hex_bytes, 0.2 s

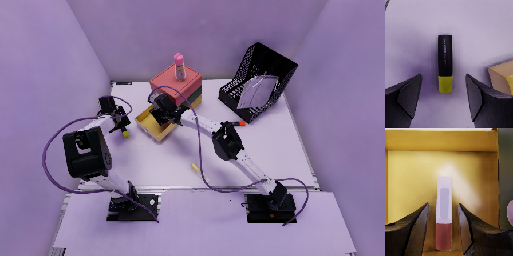R -199 802 563, -59 62 51, 66 0 75, 42. L -407 786 508, -32 77 55, 86 -1 50, 63. Camera 854, -2 85 52, 100 2 0

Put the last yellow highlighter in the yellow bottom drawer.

7F48118098058058037E48008008008008008003CB
